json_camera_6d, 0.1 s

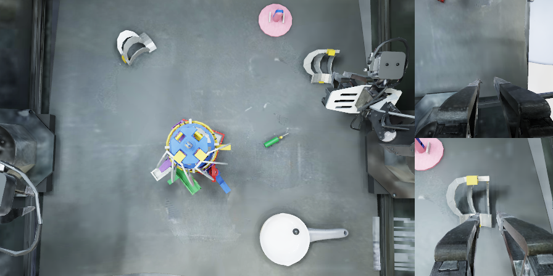R 307 -144 670, -9 -69 72, 99 -2 10, 20. L -293 104 471, 39 26 88, 2 96 -29, 14. Camera 721, 0 -6 -100
{"right": {"position": [0.307, -0.144, 0.670], "rotation": [0.055, -0.726, -0.686, 0.995, -0.021, 0.103], "gripper": 0.020}, "left": {"position": [-0.293, 0.104, 0.471], "rotation": [0.920, -0.132, -0.370, 0.022, 0.958, -0.287], "gripper": 0.014}}

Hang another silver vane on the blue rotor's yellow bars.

{"right": {"position": [0.312, -0.146, 0.679], "rotation": [0.044, -0.730, -0.682, 0.996, -0.019, 0.085], "gripper": 0.020}, "left": {"position": [-0.293, 0.104, 0.471], "rotation": [0.920, -0.132, -0.369, 0.022, 0.958, -0.287], "gripper": 0.014}}
